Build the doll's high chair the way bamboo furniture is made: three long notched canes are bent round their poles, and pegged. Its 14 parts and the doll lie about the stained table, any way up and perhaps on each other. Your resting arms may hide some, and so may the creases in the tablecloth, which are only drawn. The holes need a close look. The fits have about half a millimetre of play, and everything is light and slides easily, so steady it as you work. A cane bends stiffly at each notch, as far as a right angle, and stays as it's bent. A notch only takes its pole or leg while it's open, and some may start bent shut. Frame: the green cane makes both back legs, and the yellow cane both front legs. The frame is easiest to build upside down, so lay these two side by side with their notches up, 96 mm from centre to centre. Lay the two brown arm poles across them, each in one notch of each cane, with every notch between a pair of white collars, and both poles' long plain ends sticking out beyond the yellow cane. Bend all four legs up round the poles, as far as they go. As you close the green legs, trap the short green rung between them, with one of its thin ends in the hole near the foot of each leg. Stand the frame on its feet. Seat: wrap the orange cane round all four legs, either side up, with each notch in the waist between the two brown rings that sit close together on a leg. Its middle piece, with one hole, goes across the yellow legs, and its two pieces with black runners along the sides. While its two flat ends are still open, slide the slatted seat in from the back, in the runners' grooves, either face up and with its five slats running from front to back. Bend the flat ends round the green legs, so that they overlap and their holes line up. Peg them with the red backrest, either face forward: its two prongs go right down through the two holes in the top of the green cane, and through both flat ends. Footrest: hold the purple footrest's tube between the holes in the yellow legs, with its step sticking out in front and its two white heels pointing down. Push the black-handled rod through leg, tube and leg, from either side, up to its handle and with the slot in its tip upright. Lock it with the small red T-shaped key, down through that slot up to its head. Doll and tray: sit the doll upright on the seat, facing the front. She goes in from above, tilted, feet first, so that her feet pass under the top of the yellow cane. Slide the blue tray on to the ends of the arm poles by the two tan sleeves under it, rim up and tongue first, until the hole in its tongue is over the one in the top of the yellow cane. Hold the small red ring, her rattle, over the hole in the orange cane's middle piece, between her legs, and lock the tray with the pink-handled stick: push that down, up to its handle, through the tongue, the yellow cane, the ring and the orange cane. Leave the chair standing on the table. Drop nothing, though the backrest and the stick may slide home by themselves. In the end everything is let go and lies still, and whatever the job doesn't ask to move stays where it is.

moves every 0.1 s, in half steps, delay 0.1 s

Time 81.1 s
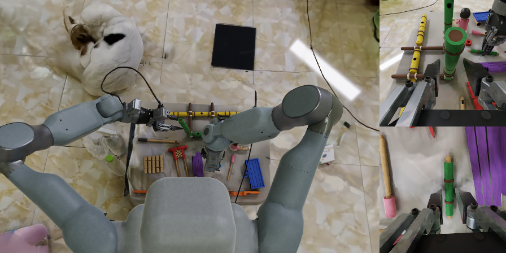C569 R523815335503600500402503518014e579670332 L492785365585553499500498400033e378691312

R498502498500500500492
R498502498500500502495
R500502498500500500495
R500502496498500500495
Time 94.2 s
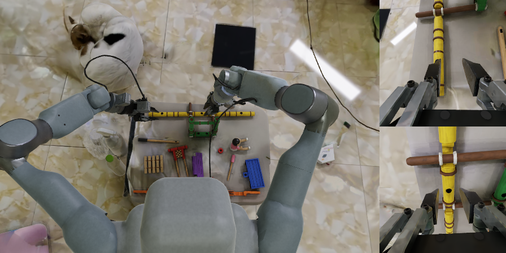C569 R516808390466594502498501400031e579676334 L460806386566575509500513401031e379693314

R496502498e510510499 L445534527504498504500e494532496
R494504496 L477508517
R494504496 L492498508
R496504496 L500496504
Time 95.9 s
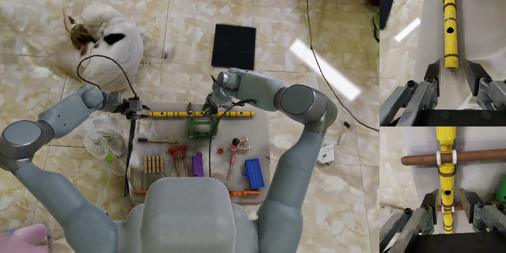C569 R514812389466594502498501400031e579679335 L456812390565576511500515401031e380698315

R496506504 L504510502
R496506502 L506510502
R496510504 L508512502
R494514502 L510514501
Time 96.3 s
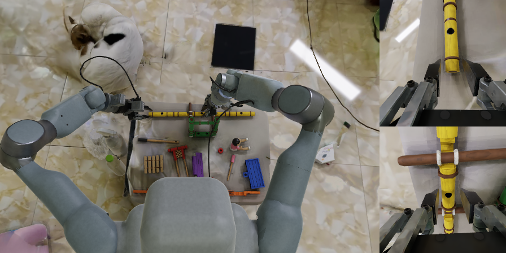C569 R513814389466594502498501400031e578681335 L457814390565576511499515401031e381699317

R494514502e506518502 L508514502
R496508502e508514500 L506510502
R500502502502500502478 L502504502500498500480
R502498504502500500478 L500502502500498500480
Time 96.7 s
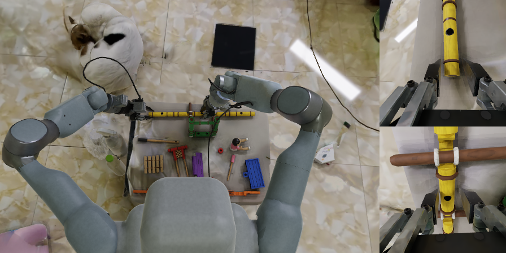C569 R512816390465594502498502400025e579684336 L458816390564576511499516401025e382700317

R502498502500500500485 L500502500500500500486
R500498500500500500490 L500502502500500500489
R500498500500500500490 L500502502500498500489
R500498500500500500490 L500502500500498500489
hold
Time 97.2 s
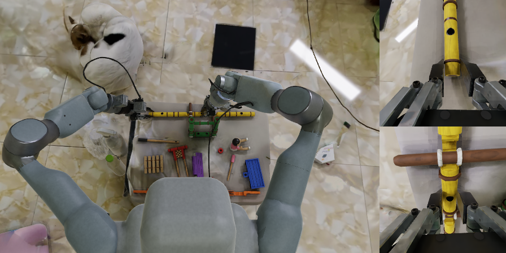C569 R513816390465594503498502400020e579684336 L458816390564576512500516401023e382700317

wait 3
L500498502
L500496502
L500488502498502500490
L502480500
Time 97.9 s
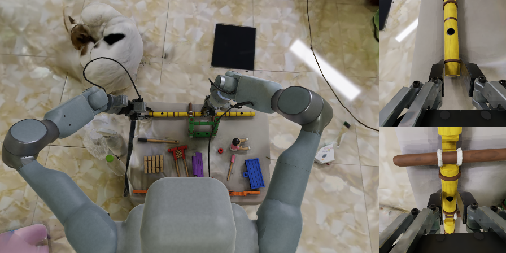C569 R512815389465594502498502400020e579683336 L458815390564576511500515401023e382699317

L506464502500504500490
L510452503
L518442503500506498490
L522436503500508498490
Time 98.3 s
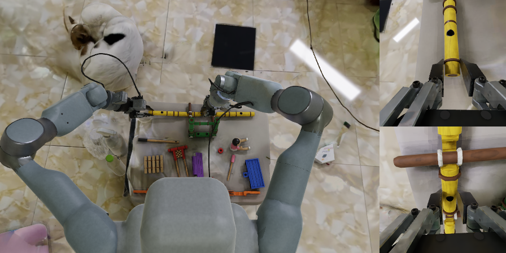C569 R512815390465594502498502400020e579683336 L459808390564576509497514401023e381696317

L532428504500508498490
L538426502498508498490e500482498
L546428500498508500490e504486502
L550432501498508498490
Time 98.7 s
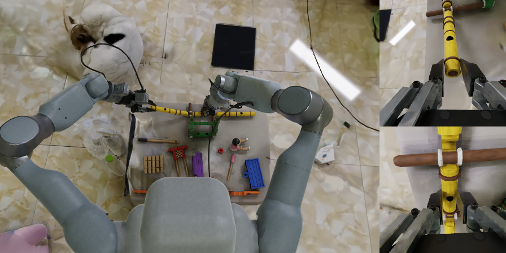C569 R513815390465594502498502400020e579683336 L464795390564577504493512401023e382691317

L558436501498510498490
L562440499496508498490
L566446499494506500490
L566454499494506500490
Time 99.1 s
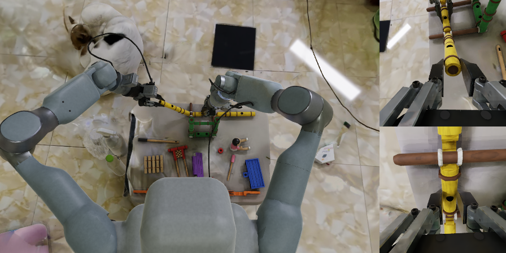C569 R513816390466594502498502400020e579683336 L475784390564577499489508401023e386688320

L568462499496506502490e533496526
L566468499496506504490e535498528
L566476497497504516490
L558484499499502526490
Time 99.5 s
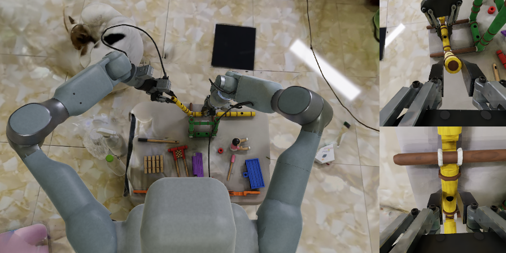C569 R513816390466594503498502400020e579683336 L487778390559581495486503401023e393685325

L542490498501502520490
L530496498501502518490
L524500497499500518490
L524500497499502518490
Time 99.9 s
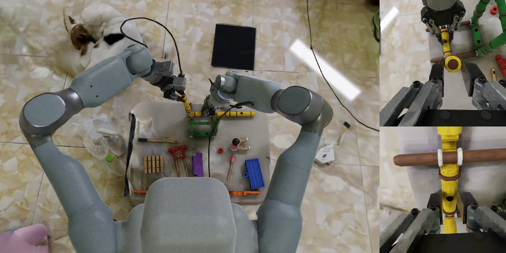C569 R513815390465594503498502400020e579683336 L495776390546589495485502401023e403679330

L516500499499502512490
L512502499499500510490
L512502499499500510490
L512502499499500512490
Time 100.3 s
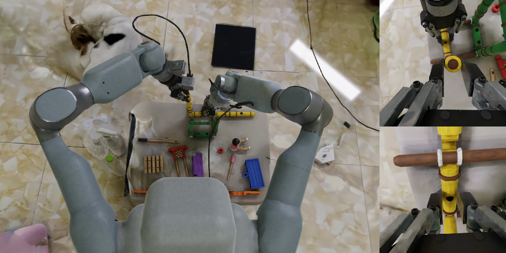C569 R513815390465594502498502400020e579683336 L498776390539592494485500401023e410676333

L510502499499500510490
L508502498500500508490
L506502498500502506490
hold
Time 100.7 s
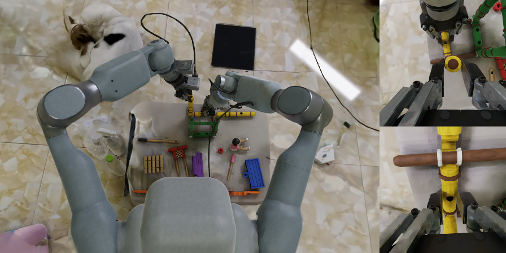C569 R512815390465594502498502400020e579683336 L500776390534594494485500401023e414675334

hold
hold
hold
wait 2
R502500502500500500514
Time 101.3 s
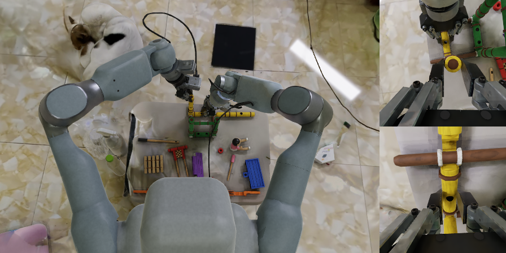C569 R512815390465594502498502400020e579683336 L500776390533594494484500401023e415674334

R502500502500500500507
hold
hold
hold
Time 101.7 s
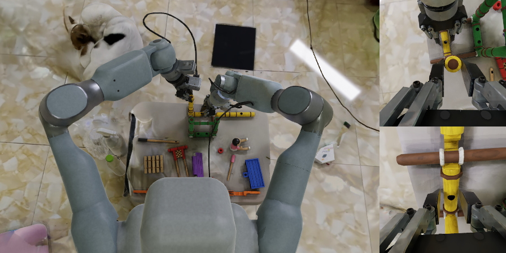C569 R513815390465594503498502400027e579683335 L500776390533594494484500401023e415674334

hold
R504494498
R508484496
R516460499
R524444499
R568450501506500506500
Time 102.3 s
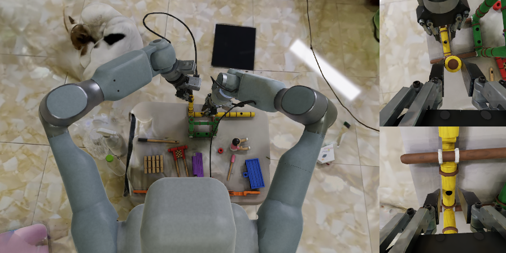C569 R515808390465594502498502400027e584679332 L500776390533594494484500401023e415674334

R610466500511500511500
R637488493510502506500
R627494490506502506500
R627500492506502506505e581514442
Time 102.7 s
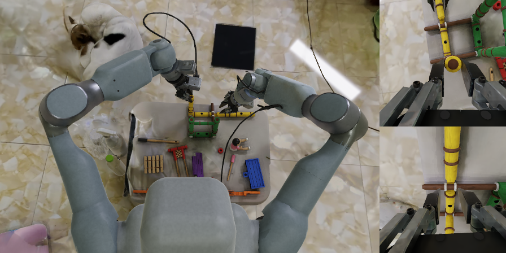C569 R539803389459591508499509400027e599676322 L500776390533594494484500401023e415674334

R634506497506502504505e577522442
R626512498508502506506
R620520498508502508500
R588528494506502506500
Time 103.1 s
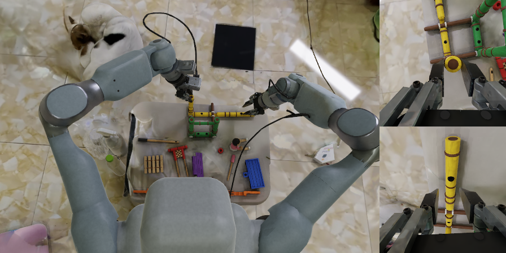C569 R564805389454588514499515401033e612680313 L500776390533594494484499401023e415674334

R556530497506502504500
R520516497
R510508497
hold
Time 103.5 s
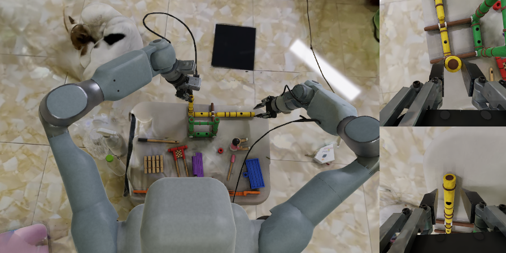C569 R571808389453587516498517402034e615683310 L500776390533594494484499401023e415674334

hold
R494512500
R490520501498502500500
R488524497
R490518499
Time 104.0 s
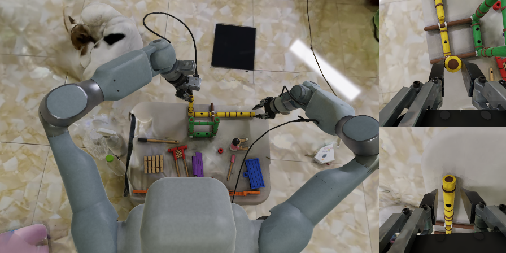C569 R569811389453587516498517401034e615684311 L500776390533594494484499401022e415674334

R492516500
R494514502
R494514502
R492514502
